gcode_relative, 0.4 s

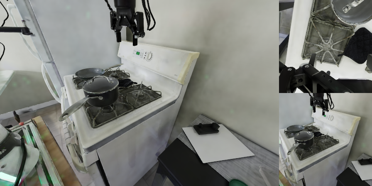R 474 -87 311, 9 6 -99, -2 100 6, 88. Camera 151 -411 353, 68 51 -53, 62 -78 5

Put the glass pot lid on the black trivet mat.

G91 G1 X-18.5 Y15.3 Z-20.8 A0.1 B0.9 C-9.2 S50.1
